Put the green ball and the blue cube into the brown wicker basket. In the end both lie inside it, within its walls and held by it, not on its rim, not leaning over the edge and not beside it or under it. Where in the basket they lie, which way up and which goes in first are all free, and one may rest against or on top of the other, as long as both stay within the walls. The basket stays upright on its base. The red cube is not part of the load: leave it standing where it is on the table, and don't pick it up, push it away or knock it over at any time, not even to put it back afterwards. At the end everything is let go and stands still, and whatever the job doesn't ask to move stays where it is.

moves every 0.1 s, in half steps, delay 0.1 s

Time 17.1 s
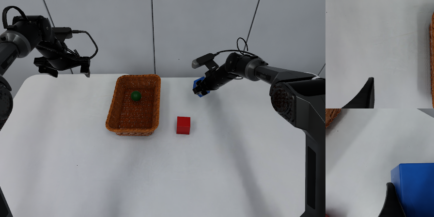C548 R532653407466582546582502557049 L422622395499591542600502499098

R460472478496488498490
R490488487
R503494495
R505494496
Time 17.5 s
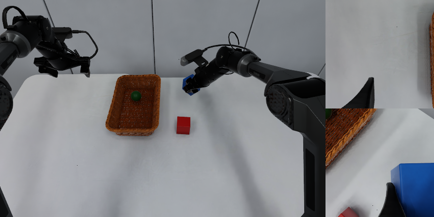C548 R524648404463583542578503563049 L422622395499591542600502499098

R505494496
R503492498
R502492499
R502494499
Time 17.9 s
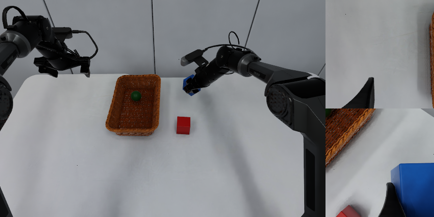C548 R524648403463583542578503563049 L422622395499591542600502499098

hold
hold
hold
hold
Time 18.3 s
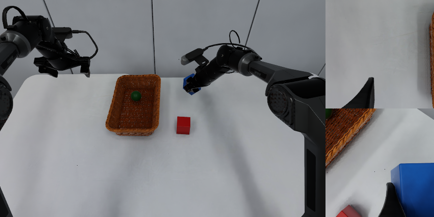C548 R524647403463583542578502563049 L422622395499591542600502499098

hold
R473496491500494500490
R444490483500486500490
R423488477500482500490
R405486470500476500490
R404492469500476500490
R407502469497476500490
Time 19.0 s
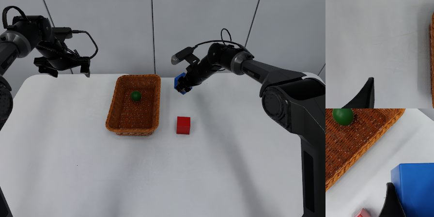C548 R514644401460582540572502570049 L422622395499591542600502499098

R407510469497478500490
R407514469496476498490
R408520468498476497490
R408524468499476498490
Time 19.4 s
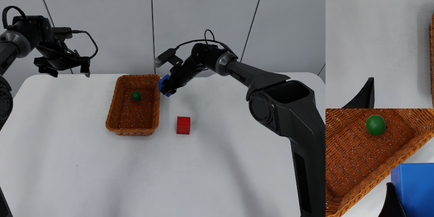C548 R500643397455582534563502577049 L422622395499591542600502499098

R411526468499476498490
R411536468499478498490
R414544468499478498490
R415550470499480498490
